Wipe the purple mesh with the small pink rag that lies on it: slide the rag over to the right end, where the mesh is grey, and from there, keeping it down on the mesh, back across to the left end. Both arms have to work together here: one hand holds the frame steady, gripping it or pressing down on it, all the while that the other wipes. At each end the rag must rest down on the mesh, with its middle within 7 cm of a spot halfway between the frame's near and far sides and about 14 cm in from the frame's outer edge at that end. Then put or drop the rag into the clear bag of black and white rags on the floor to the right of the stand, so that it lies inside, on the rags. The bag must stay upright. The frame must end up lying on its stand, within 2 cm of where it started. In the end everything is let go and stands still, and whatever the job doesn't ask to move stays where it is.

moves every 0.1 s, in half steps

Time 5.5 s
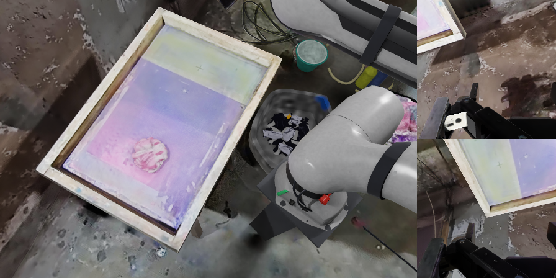C567 R518621383470588537426503433088e607579262 L385622263468587537426501433088e495581160

R483520485498498496500 L503522514496498495500
R467540469492496493500 L509544528492494490500
R464540467492496493500 L509546531490494489500
R451548457490496494500 L511556544489492487500
R444552453490496494500 L511560553489490484500
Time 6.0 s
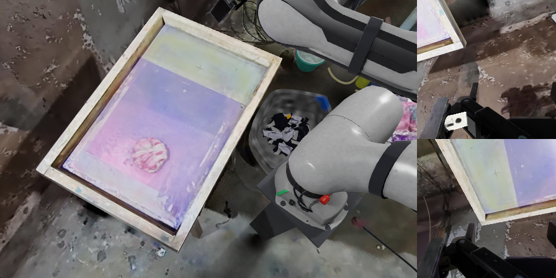C567 R514627379474590534428505431088e606578263 L387629265471591531428500431088e493577164

R437558446488496493500 L513566561490490482500
R448546458490498497500 L511552553493492484500
R447546457490498497500 L510552554493492484500
R445550456489498496500 L510552557491490483500
R437556449487496495500 L513558561490490482500
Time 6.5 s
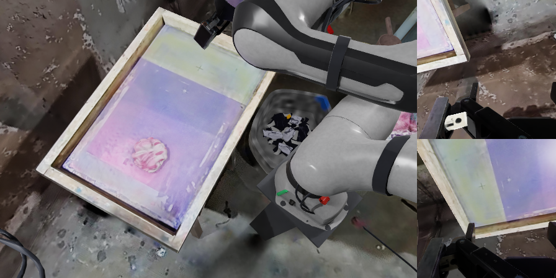C567 R506637370478594528431505428088e605574267 L389641272479595522431502427088e486568172

R446546458490498497500 L511544556492492486500
R443548459490498497500 L509548559490492485500
R442552456489498496500 L511552560491490483500
R437558449488496493500 L512558565491488480500
R448546458489498496500 L510546557493490484500
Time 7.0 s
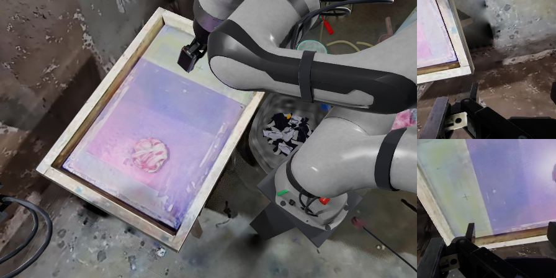C567 R497647363483596522434505425088e601568273 L391652279486598514435502424088e477560182

R445548456489498496500 L509550559491492483500
R443550455489498496500 L511554560491490483500
R436556451488498493500 L513562564490490482500
R446544458490498494500 L510550557492490486500
R442546456490498494500 L511552560491490483500
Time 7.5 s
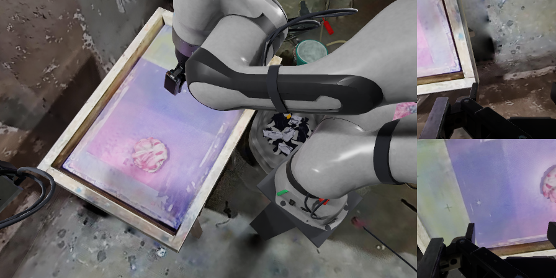C567 R490657355488598516437505423088e594562280 L393663286494600506439501421088e467555195

R438546456487498495500 L512556563491490483500
R430550449485498494500 L514562566490488482500
R441540458489500496500 L513550557492490486500
R438544456488500493500 L512556558491490483500
R436548455488500493500 L514558559491490483500
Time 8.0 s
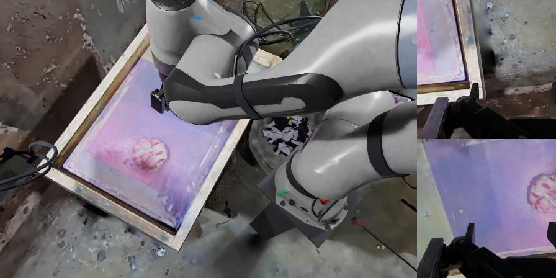C567 R482666348492599511440504420088e584557288 L395674293503600499443501418088e455553207

R429554446486498492500 L514566562490488482500
R439542457487500495500 L512552554493490484500
R439548457487500495500 L513558552491490483500
R439552457488498493500 L512562551490488482500
R436560451486498492500 L514570550488488481500
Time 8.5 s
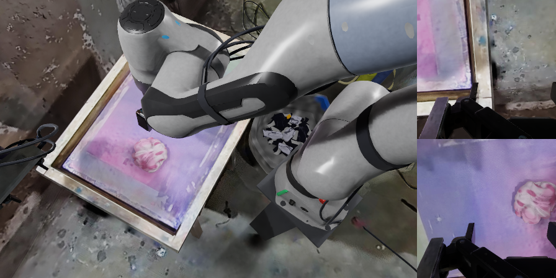C567 R474676340498600505443503418088e571554296 L396685300511599493447500415088e444555220

R444550457490500494500 L514556543489490484500
R443556459490502497500 L515562541493492489500
R444562462494504499500 L513564540495494492500
R446568461 L513568538499494495500
R455558466 L510556534
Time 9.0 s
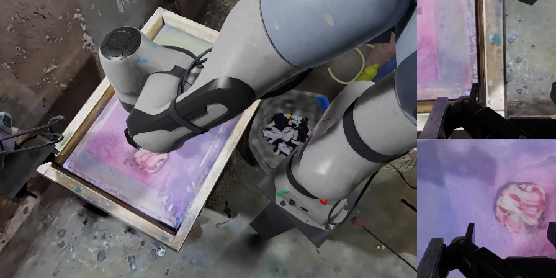C567 R466688333500600500443500418088e558553304 L398698305518598489450500413088e435559230

R461554475 L506554529
R466546482 L505546526
R469540486 L504540525
R472534488 L503534523
R476528490 L502530520
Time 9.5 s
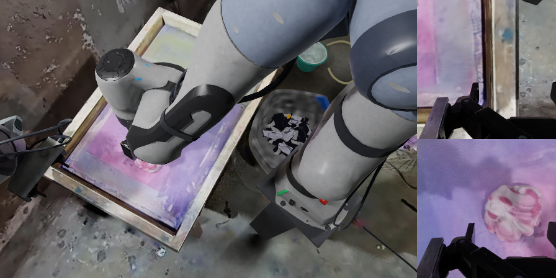C567 R463697330501600499443500418088e549555309 L399706307519598490451500413088e430563236

R477522491 L501524517
R479518492 L500520516
R480516490 L500518516
R482516492 L498518515
R482516492 L498518515
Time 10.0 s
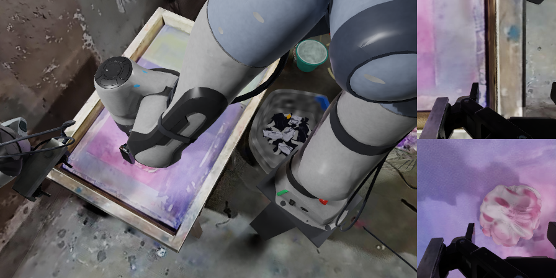C567 R461700329501600499443500418088e545556312 L400710308519598490451501413088e428564238

R482512494 L499516513
R484508495 L497510512
R486502496 L496506511
R488500497 L497502510
R488498497 L497500510
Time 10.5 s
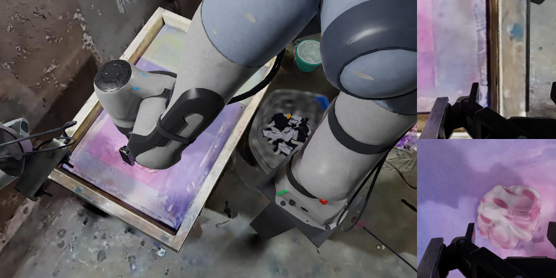C567 R461702328501600499443500418088e543557313 L400711308520598490451501413088e428565239

R488498497 L497500510
R489498498 L496502507
R494500499 L495502504
L496504500
L496502500
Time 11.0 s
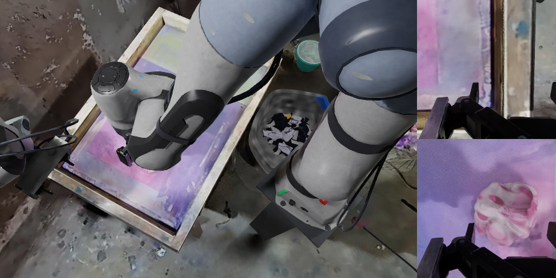C567 R459702328500600500442500418088e543557313 L400711310519598490452501413088e428565240

L497502498
hold
hold
hold
hold
R499518502 L500498500500502500460
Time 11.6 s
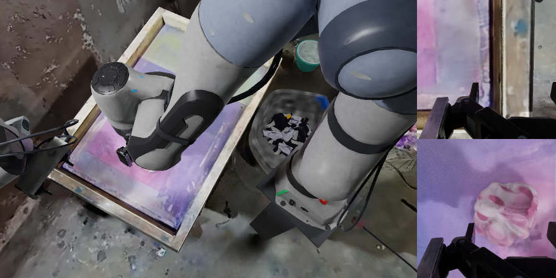C567 R459702328500600500442500418088e542557313 L399711310518598490451500413088e427565240

R499532502 L500498500500500500460
R500542500 L500498500500500500460
R501546498 L501498498500500500460
R501540498 L501498498500500500460
R499532497 L501498498500500500460
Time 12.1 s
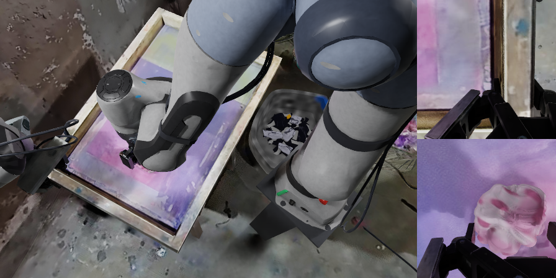C567 R459708328500600500442501418088e538559317 L399711310518598490451500413040e428565240

R499524497499498502500 L499500497498500499460
R497520498 L499498497498500499460
R498518499 L499498497498500499460
R501518498
R501514498
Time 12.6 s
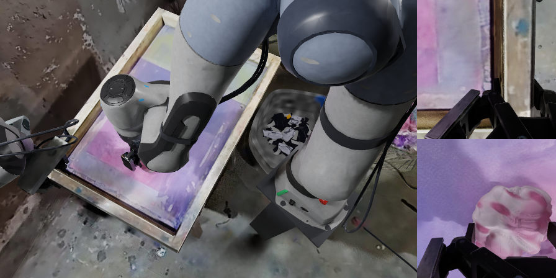C567 R459712328499600500443500418088e535560319 L399711310518598490451500413040e428565240

R501508498
hold
hold
hold
hold
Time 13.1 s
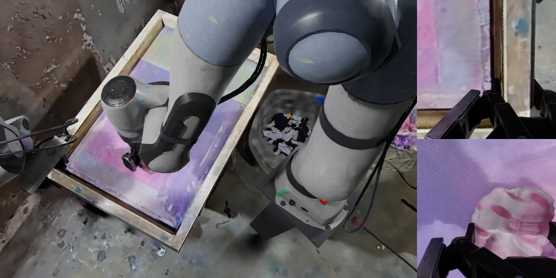C567 R459713328500600500443500418088e534561319 L399711310519598489451500413040e428565240

hold
R498496499500500500460
R500496500500500500460
R500498500500500500460
R500496500501500498460
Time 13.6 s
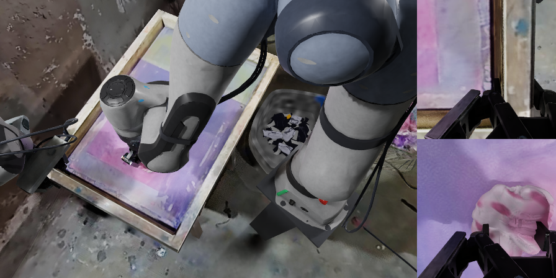C567 R458712328498600501443500418053e534561319 L399711310519598489451500413040e428565240

R507498497499500497460
R511502497498500496460
R511498497498500496460
R511498497498500496460
R520500517
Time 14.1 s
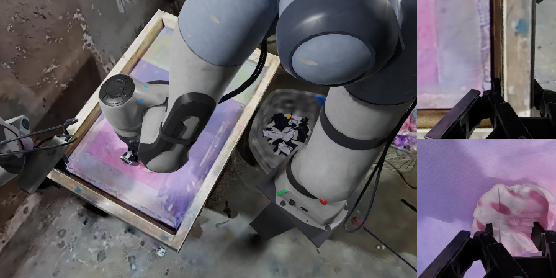C567 R457712328498600501443500418049e535560319 L399711310519598489451500413040e428565240

R531502537
R544504563
R557504588
R568504601
R577504606
